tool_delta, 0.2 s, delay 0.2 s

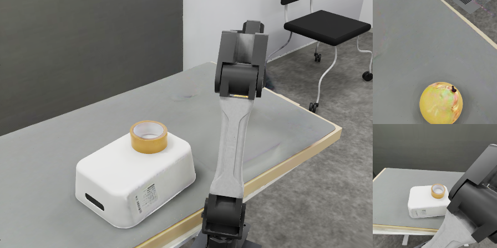R 165 623 1122, -1 68 73, 100 1 1, 74. Camera 743, 0 55 83, 100 0 0

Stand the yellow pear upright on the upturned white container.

R509502505501503499500
